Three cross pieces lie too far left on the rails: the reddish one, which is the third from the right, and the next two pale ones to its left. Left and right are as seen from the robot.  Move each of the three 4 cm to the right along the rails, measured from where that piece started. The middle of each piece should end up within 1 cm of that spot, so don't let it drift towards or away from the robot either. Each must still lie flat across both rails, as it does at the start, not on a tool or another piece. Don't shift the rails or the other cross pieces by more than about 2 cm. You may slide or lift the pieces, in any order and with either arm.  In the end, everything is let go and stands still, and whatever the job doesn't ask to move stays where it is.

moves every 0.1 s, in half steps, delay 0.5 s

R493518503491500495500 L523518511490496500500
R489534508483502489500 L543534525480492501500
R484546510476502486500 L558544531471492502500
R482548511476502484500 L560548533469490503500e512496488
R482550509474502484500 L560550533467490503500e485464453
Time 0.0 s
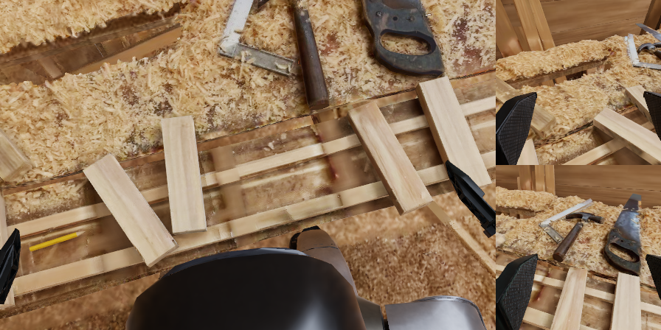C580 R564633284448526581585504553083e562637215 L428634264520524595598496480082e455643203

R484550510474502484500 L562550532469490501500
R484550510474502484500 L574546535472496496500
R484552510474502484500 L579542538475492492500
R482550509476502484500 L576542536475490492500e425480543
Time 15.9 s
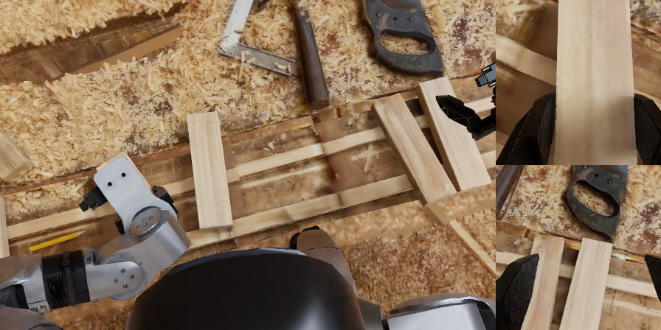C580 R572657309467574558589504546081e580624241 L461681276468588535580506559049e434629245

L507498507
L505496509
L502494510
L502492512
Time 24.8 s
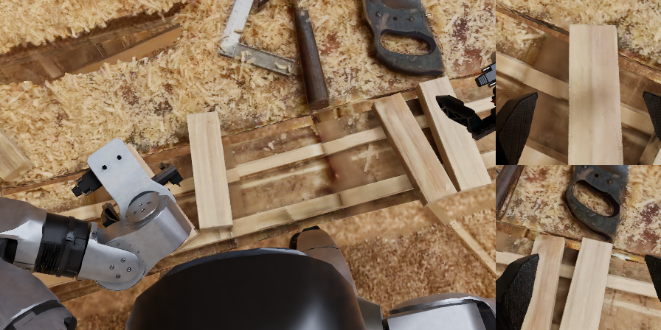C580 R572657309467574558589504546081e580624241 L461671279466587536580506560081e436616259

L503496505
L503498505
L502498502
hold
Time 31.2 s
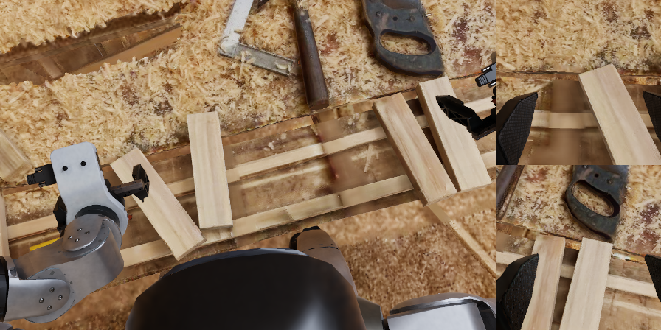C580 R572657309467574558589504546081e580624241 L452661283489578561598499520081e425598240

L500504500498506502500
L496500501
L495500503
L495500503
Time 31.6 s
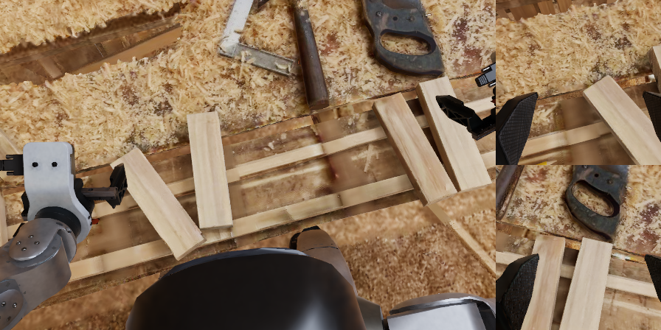C580 R572657309467574558589504546081e580624241 L449656283503575566600497499081e424593226

L495500503
L495500503
L495500503
L495500503
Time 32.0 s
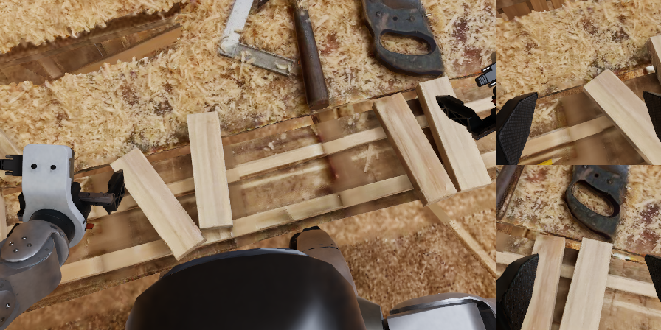C580 R572657309467574558589504546081e580624241 L449657283506576565600498494081e424593224

L496500501
L496500501
L496500501
L496500501
L496502501
L496502501
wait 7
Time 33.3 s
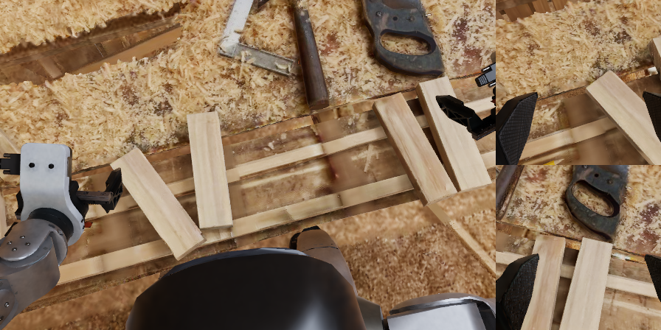C580 R572657309467574558589504546081e580624241 L449657283505576565600498494081e424593224

done
